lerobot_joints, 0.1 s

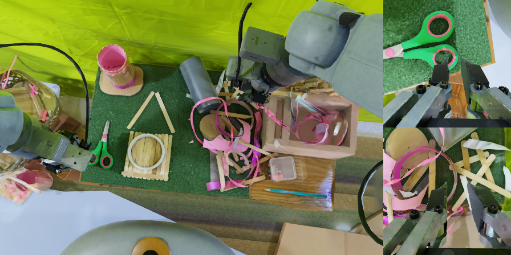R joints 57 60 -121 87 69 -18 -37, 504 -178 81, 3 23 -97, 99 -12 0, 22. L joints -60 -58 133 -113 -54 9 22, 317 177 21, -10 -20 -98, -96 27 4, 14. Camera 272 -83 757, 20 2 -98, 10 -100 0
{"right_j1.pos": 56.8, "right_j2.pos": 59.5, "right_j3.pos": -120.6, "right_j4.pos": 87.5, "right_j5.pos": 68.9, "right_j6.pos": -17.5, "right_j7.pos": -36.9, "right_grip.pos": 23, "left_j1.pos": -59.7, "left_j2.pos": -58.0, "left_j3.pos": 133.5, "left_j4.pos": -113.1, "left_j5.pos": -54.2, "left_j6.pos": 9.1, "left_j7.pos": 21.9, "left_grip.pos": 15}

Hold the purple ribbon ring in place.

{"right_j1.pos": 56.8, "right_j2.pos": 59.5, "right_j3.pos": -120.6, "right_j4.pos": 87.5, "right_j5.pos": 68.9, "right_j6.pos": -17.5, "right_j7.pos": -36.9, "right_grip.pos": 24, "left_j1.pos": -63.4, "left_j2.pos": -57.2, "left_j3.pos": 132.9, "left_j4.pos": -114.6, "left_j5.pos": -57.6, "left_j6.pos": 10.6, "left_j7.pos": 23.5, "left_grip.pos": 23}
